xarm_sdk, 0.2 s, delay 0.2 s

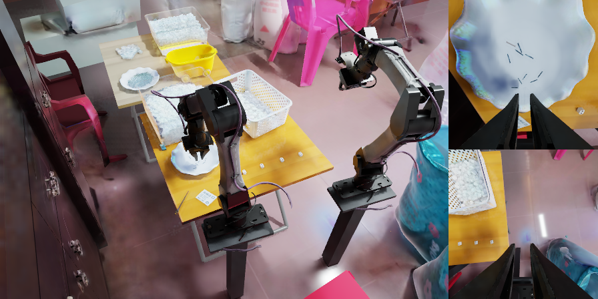R 273 -272 252, 47 -2 -88, 1 -100 2, 23. L 293 271 51, -1 0 -100, 0 -100 0, 16. Camera -559 448 991, 66 -21 -72, -31 -95 -1
right.set_servo_cartesian([273.3, -271.8, 252.2, 178.6, -27.9, 1.1])
right.set_gripper_position(214)
left.set_servo_cartesian([293.1, 271.0, 50.6, 179.8, 0.5, 0.0])
left.set_gripper_position(154)

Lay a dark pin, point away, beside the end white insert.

right.set_servo_cartesian([273.9, -267.8, 258.9, 180.5, -29.1, 1.7])
right.set_gripper_position(219)
left.set_servo_cartesian([293.2, 271.0, 50.6, 179.8, 0.5, 0.0])
left.set_gripper_position(143)
